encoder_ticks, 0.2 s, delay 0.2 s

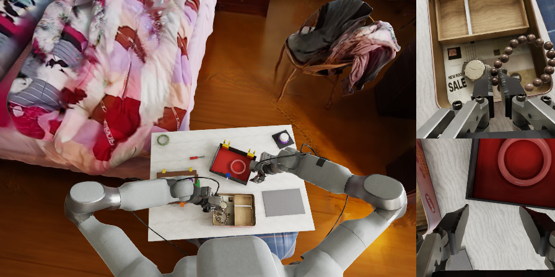R joints 42 36 -104 99 61 -28 -27, 460 -188 111, 13 31 -94, 95 -32 2, 57. L joints -29 -49 93 -112 -52 23 25, 312 -10 110, -10 -49 -86, -98 18 1, 8. Camera 49 49 1391, 44 -2 -90, -6 -100 -1
2521,2458,861,3174,2747,1733,1741,57,1722,1485,3110,774,1451,2307,2330,8

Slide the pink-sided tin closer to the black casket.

2518,2444,848,3097,2770,1768,1728,58,1767,1416,3061,776,1374,2376,2235,0
